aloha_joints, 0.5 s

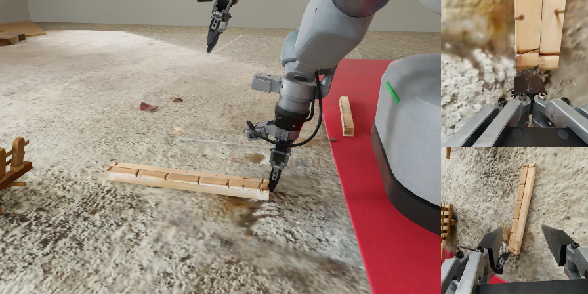R joints -15 32 -43 103 116 -38 22, 446 -100 288, 21 54 -81, 22 -84 -50, 53. L joints 37 -58 58 -90 -102 11 -60, 261 78 14, 17 0 -99, -2 -100 0, 0. Camera 194 851 420, 21 -90 -37, -97 -23 0
[0.650, -1.019, 1.009, -1.570, -1.781, 0.186, -1.040, 0.00, -0.257, 0.566, -0.750, 1.798, 2.033, -0.671, 0.377, 0.53]

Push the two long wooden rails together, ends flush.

[0.643, -1.020, 1.007, -1.569, -1.789, 0.193, -1.039, 0.00, -0.257, 0.566, -0.750, 1.798, 2.033, -0.671, 0.377, 0.53]
